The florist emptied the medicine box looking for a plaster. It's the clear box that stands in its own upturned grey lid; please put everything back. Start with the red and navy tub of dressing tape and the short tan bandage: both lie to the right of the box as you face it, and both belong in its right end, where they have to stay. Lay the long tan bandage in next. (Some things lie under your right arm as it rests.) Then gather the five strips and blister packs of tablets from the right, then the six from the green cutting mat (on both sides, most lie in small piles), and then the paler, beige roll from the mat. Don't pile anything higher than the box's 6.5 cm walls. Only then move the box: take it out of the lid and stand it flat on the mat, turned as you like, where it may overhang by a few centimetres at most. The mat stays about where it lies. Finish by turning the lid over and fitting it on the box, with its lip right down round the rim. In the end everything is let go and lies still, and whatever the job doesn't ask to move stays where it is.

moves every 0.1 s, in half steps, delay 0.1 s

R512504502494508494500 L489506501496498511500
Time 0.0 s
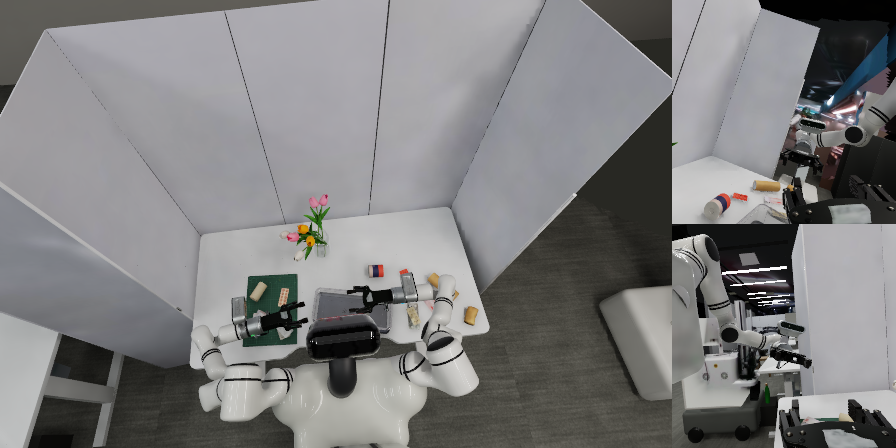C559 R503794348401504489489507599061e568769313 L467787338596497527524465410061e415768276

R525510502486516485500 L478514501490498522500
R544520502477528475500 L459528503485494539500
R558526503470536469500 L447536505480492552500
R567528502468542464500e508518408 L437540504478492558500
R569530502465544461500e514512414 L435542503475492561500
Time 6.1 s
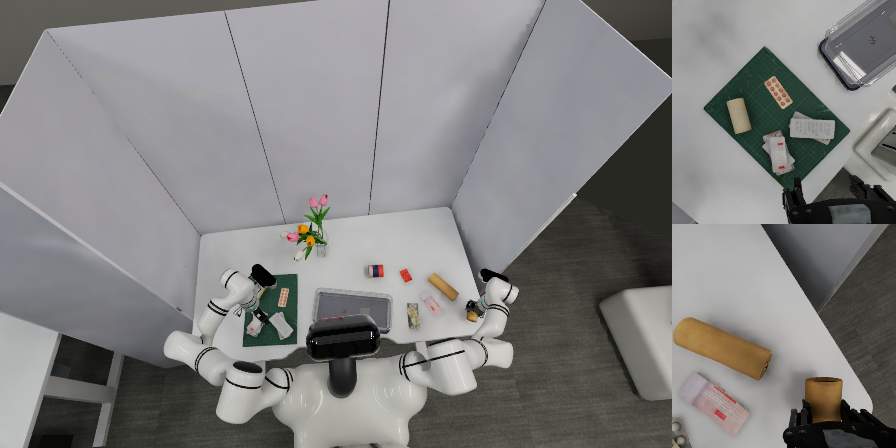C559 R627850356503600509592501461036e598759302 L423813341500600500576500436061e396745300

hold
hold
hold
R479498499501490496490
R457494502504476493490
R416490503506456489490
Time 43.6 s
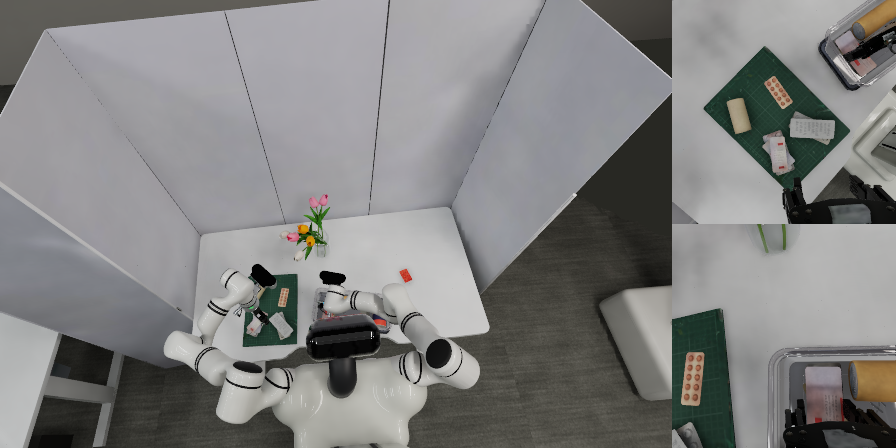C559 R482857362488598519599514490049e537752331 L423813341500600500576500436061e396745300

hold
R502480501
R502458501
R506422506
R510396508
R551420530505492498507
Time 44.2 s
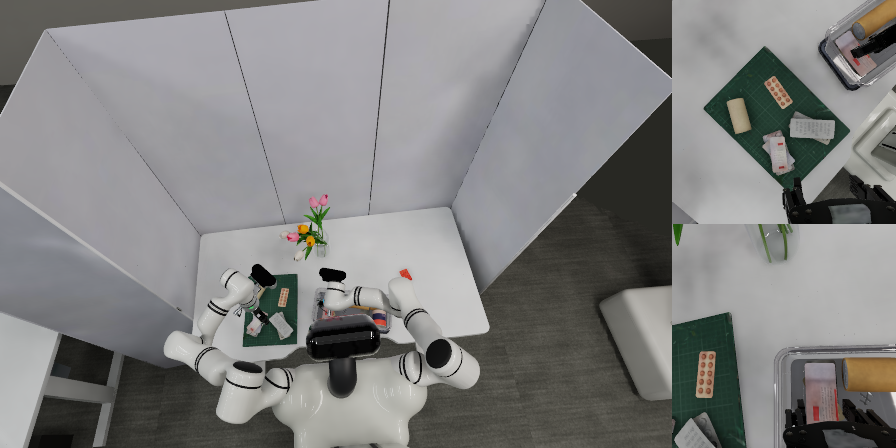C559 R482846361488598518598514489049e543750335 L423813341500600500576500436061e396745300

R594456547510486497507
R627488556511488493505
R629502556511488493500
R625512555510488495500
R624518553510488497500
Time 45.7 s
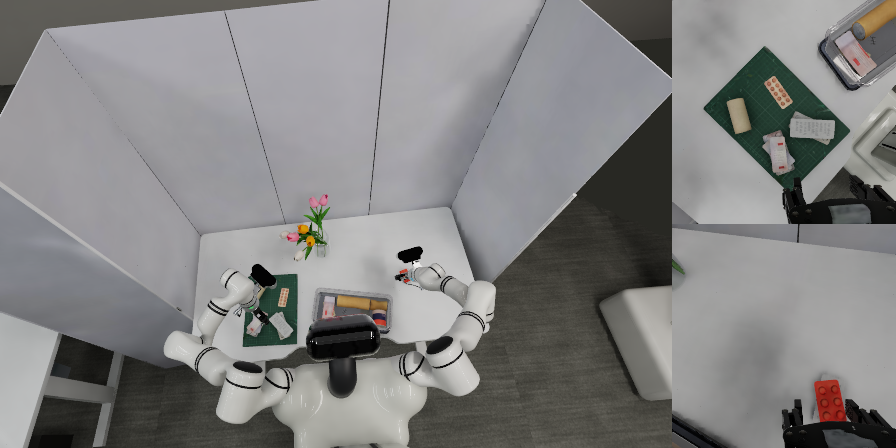C559 R564853397488592538595499532055e595743329 L423813341500600500576500436061e396745300

R502522501
R497506501
R495500502
hold
hold
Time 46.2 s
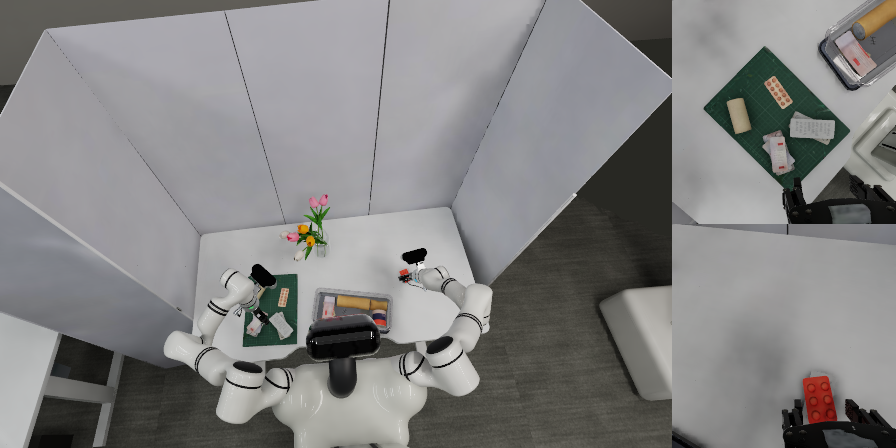C559 R566857397488592538595500531055e593746328 L423813341500600500576500436061e396745300

R497500503
hold
hold
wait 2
R499502502503498499500
R499506504
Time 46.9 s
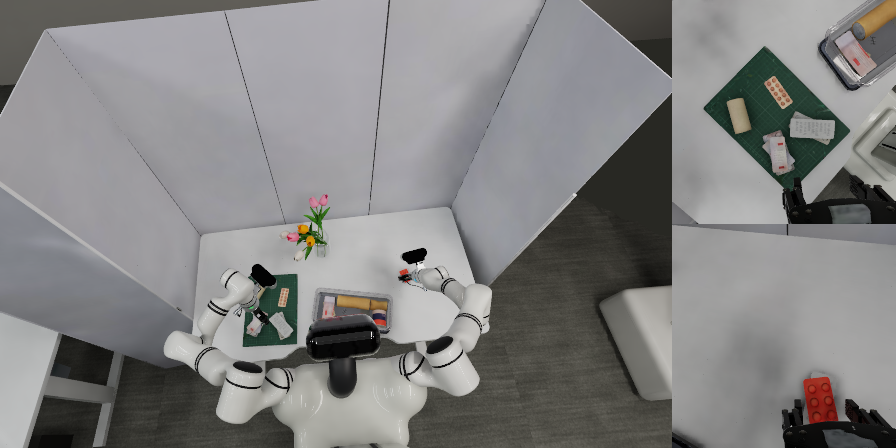C559 R566857398488592538595500531055e593747328 L423813341500600500576500436061e396745300

R497510501
R499512502
R496510505
R496508505
R496508507
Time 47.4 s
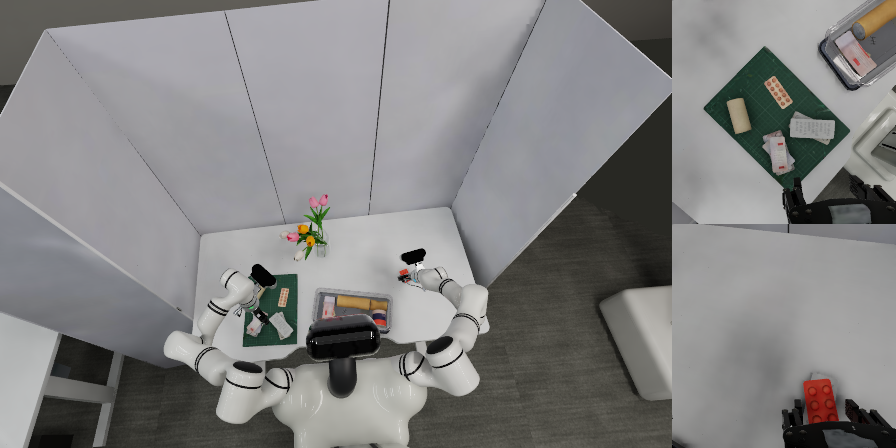C559 R566859398488592538595499531055e590748328 L423813341500600500576500436061e396745300

R498508506
R496508505
R496508505
R496508505
R498508506
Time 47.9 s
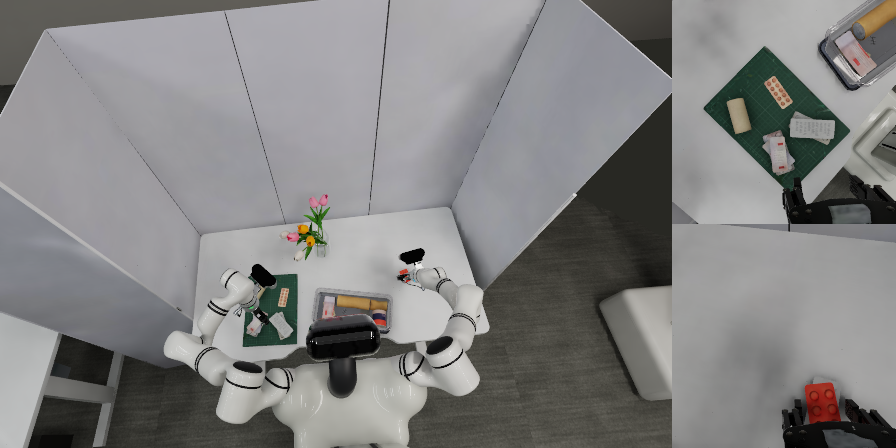C559 R565861400488591538595499531055e588750329 L423813341500600500576500436061e396745300

R497508503
R497506501
R497506501
R499504502
R500504500
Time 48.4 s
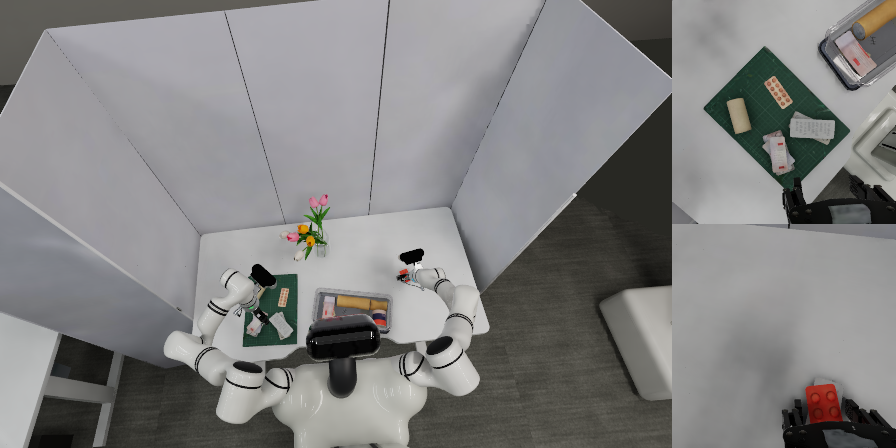C559 R565863400488591538595499531055e585751329 L423813341500600500576500436061e396745300

R499504502
R500506500
R500500500
R500500500
hold
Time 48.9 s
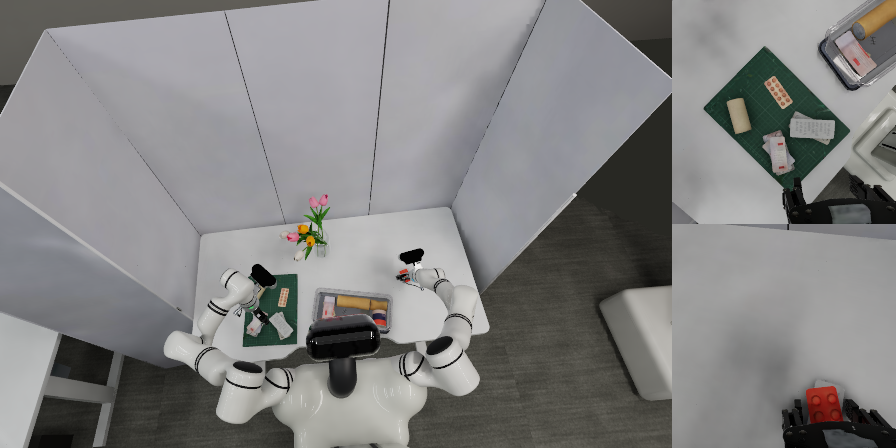C559 R565863401488591539595500531055e584752329 L423813341500600500576500436061e396745300

hold
R500500500500500500491
R500500500500500500491
R501500498500500500478
R501500498500500500482
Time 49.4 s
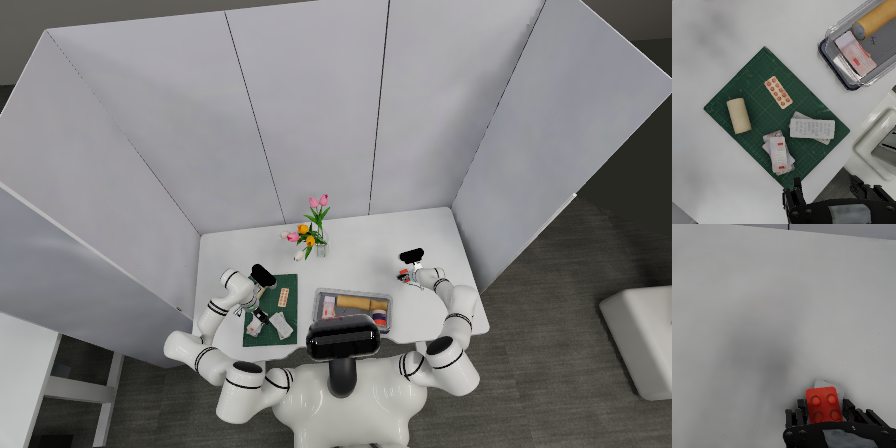C559 R565863401488591539595500531044e584752329 L423813341500600500576500436061e396745300

R503502499500500500490
R504502499500500500493
R503494499500502500493
R501488498500500500493
R501472503
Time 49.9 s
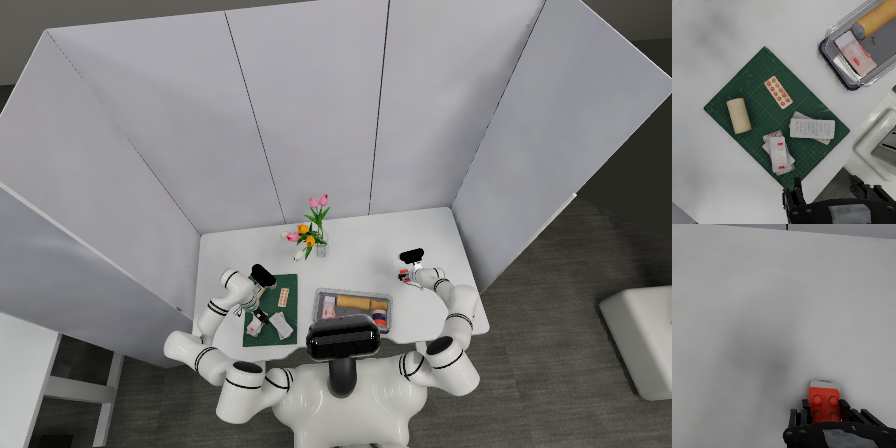C559 R564863401487591539595500530037e586751329 L423813341500600500576500436061e396745300

R504462501
R506452502
R508448503
R509468503
R508490503
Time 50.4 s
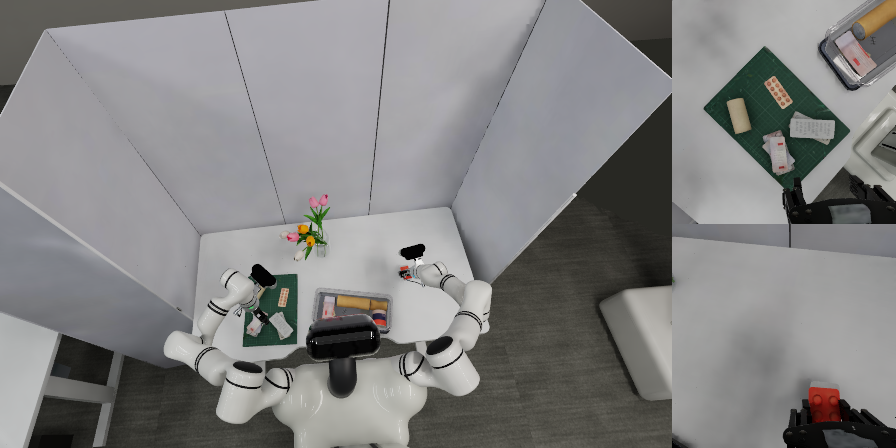C559 R565852401487591539595500531037e593744330 L423813341500600500576500436061e396745300

hold
hold
hold
R486490487500490500490
R471482473500480500490
R451464452500466500504
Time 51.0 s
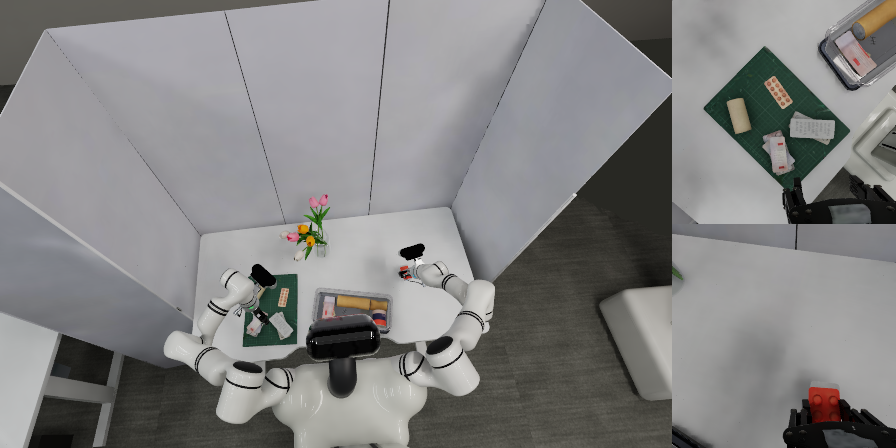C559 R562851399485591538593500536037e595742329 L423813341500600500576500436061e396745300

R437452436501454498500
R427448429501448498490
R426448424500446500490
R419456422500442500504e514480496
R414464422502442501500e501492503
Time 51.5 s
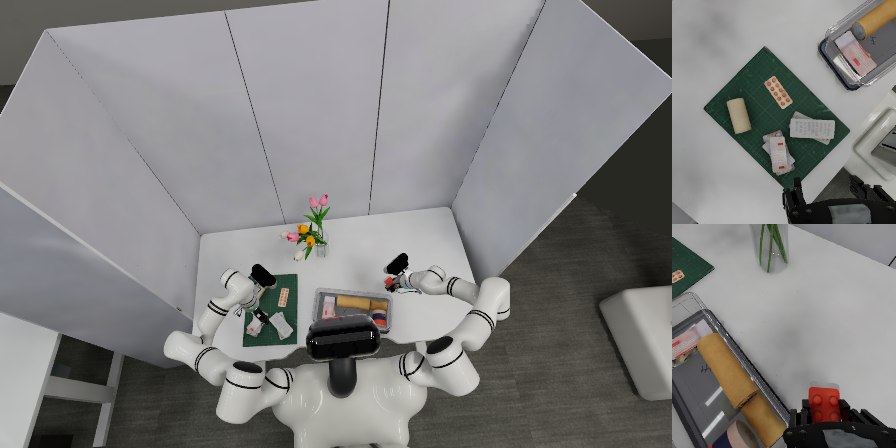C559 R544840380471591528568500573037e601734329 L423813341500600500576500436061e396745300

R409480414499442502490
R408490412500440500490
R406504422500442500504
R410518423499444502500
R442548453499466502490e459552503
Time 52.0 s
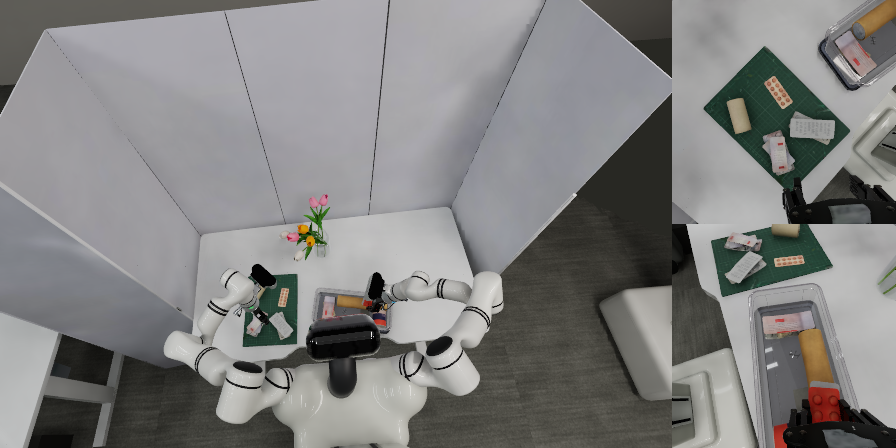C559 R521838358461592509520499598037e597735332 L423813341500600500576500436061e396745300

R471574480499486502490e465568484
R492584487498498499504
R489574488
R492554493
R493538496497502501490
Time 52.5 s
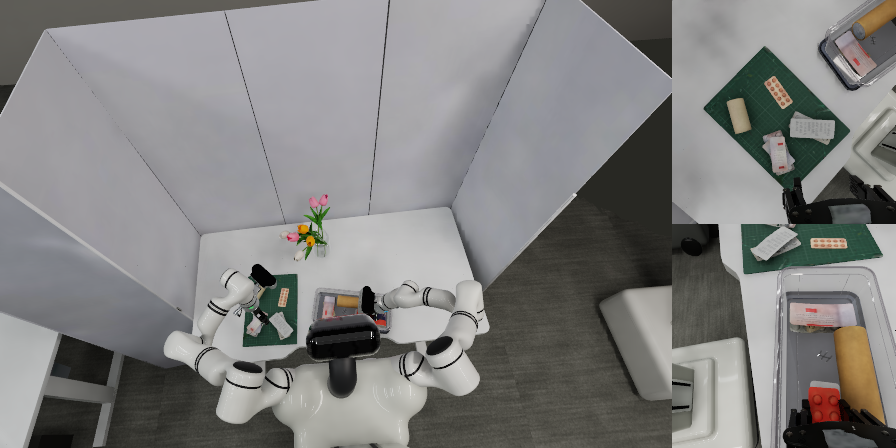C559 R516855354460592504509499600037e589747331 L423813341500600500576500436061e396745300

R494518498499502502514
R496506499
hold
R500500500500500500495
R500500500500500500495
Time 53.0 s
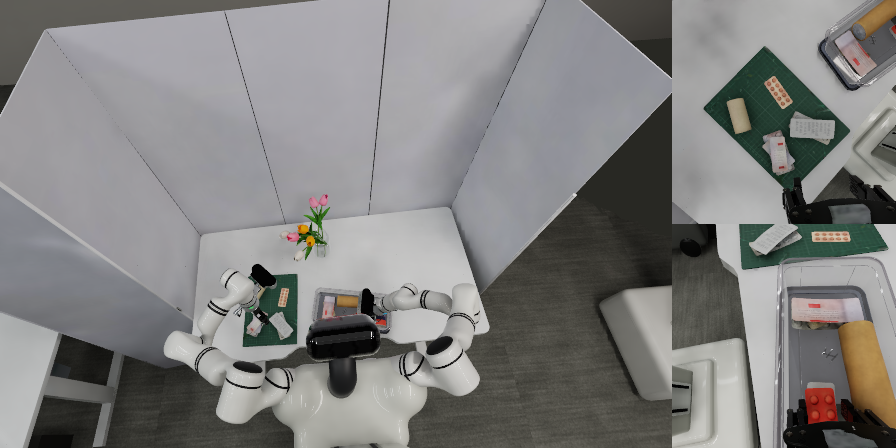C559 R516858353459591504510500600045e587750330 L423813341500600500576500436061e396745300

hold
hold
hold
R499478502 L504514501503488499500
R499456502 L508526503504478499500
R502418505 L514548503506460500500
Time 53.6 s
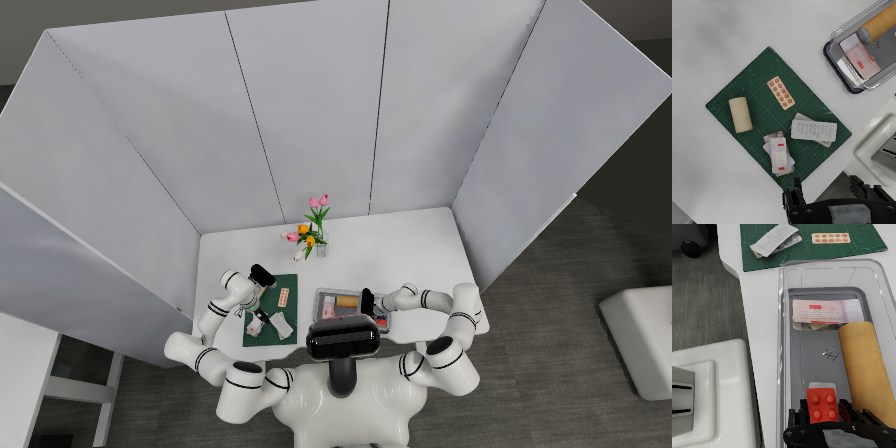C559 R515854352459591504510501599041e590746330 L424815341500600501582501442061e398748298

R508392507 L519564506508446501500
R551402511503498497500 L521574505509442499500
R596424509502498494500e575436473 L523576506509438499500
R625446505499502491500e580440451 L521576505507436498500
R632458498499504491500 L523576506509438499500
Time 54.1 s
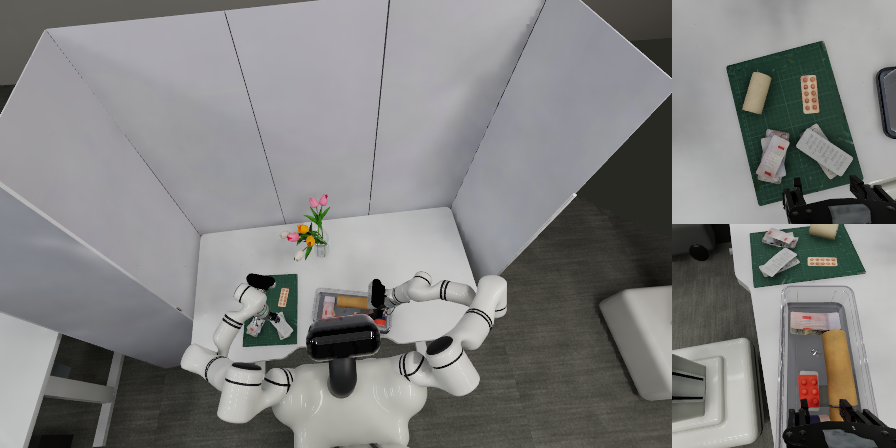C559 R527834353460592504508500600041e602733329 L428831343497600508599503490061e406759292

R627464499499504491500 L523576506509438499500
R618464500500504494500 L526576505509438499500
R587472500499504496500 L523570506509442499500
R559482499499506496500 L523566506509446499500
R527488503 L517548506506460500500e522508503
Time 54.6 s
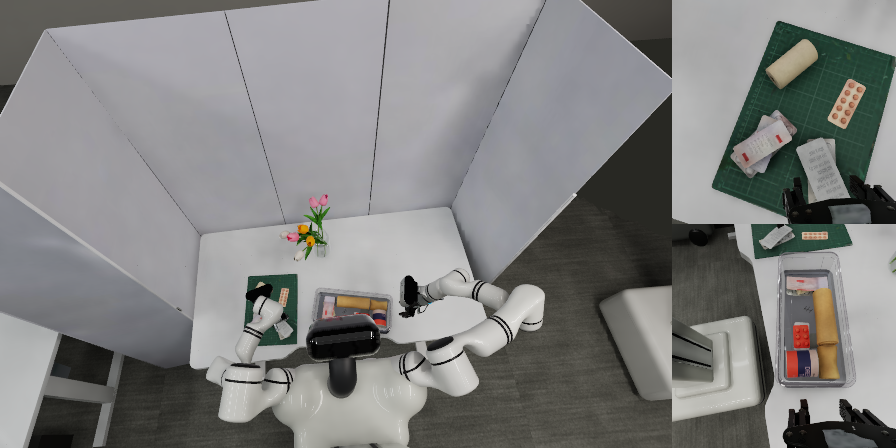C559 R553826352466594504510500600041e614720318 L433850345492599513588501547061e419769286

R508496501 L514532503503476499500e501498511
Re501508496 L502514505502490501500
hold
hold
hold
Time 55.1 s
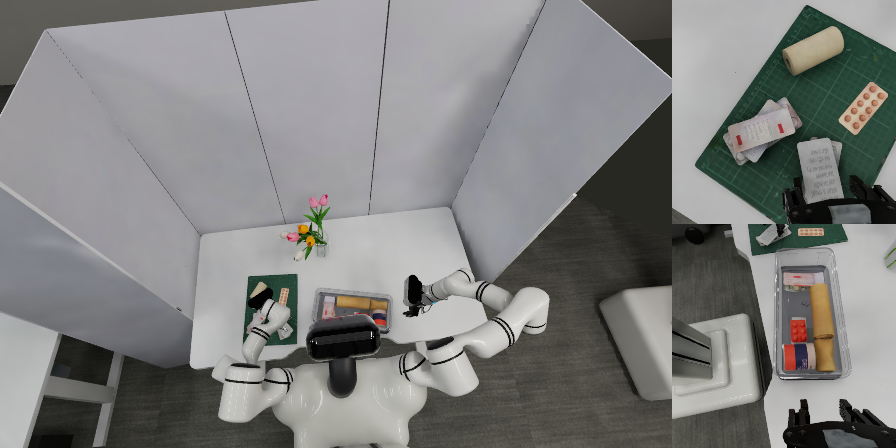C559 R556825352466594504511499599041e615719316 L435856346489598514579500561061e422770286

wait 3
L500504500
L499508502
L499510502
L499510502e473486516
L499510502e468482521
